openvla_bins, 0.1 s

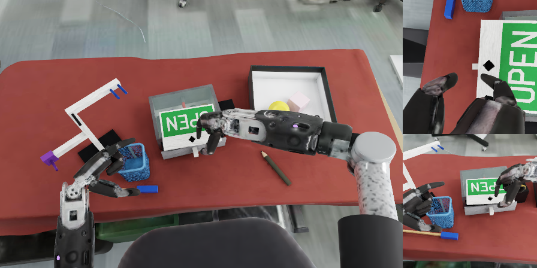R -1 25 723, -30 57 77, -23 -82 52, 36, tips 19 7 142, 21 69 146, 4 36 88, -12 31 84, -31 31 83. L -159 75 630, 100 -9 -2, -9 -100 1, 103, tips 10 -22 135, 11 109 141, 15 37 84, 30 31 80, 47 27 75. Camera 766, -1 -46 -89

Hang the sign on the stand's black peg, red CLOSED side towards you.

134 127 130 143 120 116 87 128 128 128 128 128 128 128 128 128 128 128 128 128 128 128 128 128 128 128 128 128 255 128 128 128 128 128 128 128 128 128 128 128 128 128 128 128
